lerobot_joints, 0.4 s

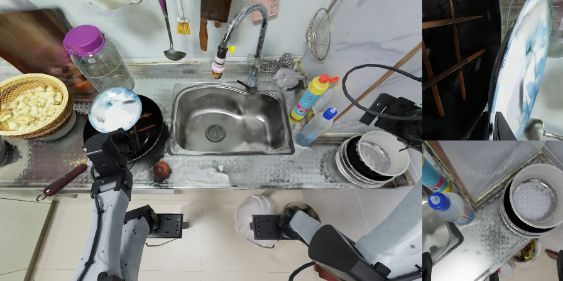R joints -37 73 100 -83 0 0, 217 -394 334, 45 -33 -83, -60 -80 0, 98. L joints 19 49 21 4 -1 -91, 294 337 157, 86 32 -41, 38 15 91, 6. Camera 4 8 709, 42 2 -91, 1 -100 -2
{"right_j1.pos": -37.4, "right_j2.pos": 73.3, "right_j3.pos": 100.3, "right_j4.pos": -82.9, "right_j5.pos": -0.2, "right_j6.pos": -0.1, "right_grip.pos": 100, "left_j1.pos": 19.3, "left_j2.pos": 48.8, "left_j3.pos": 21.2, "left_j4.pos": 3.7, "left_j5.pos": -0.9, "left_j6.pos": -91.1, "left_grip.pos": 6}

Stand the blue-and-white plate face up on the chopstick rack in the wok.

{"right_j1.pos": -37.4, "right_j2.pos": 73.3, "right_j3.pos": 100.3, "right_j4.pos": -82.9, "right_j5.pos": -0.2, "right_j6.pos": -0.1, "right_grip.pos": 100, "left_j1.pos": 21.9, "left_j2.pos": 53.8, "left_j3.pos": 18.1, "left_j4.pos": 7.9, "left_j5.pos": -0.2, "left_j6.pos": -90.2, "left_grip.pos": 0}
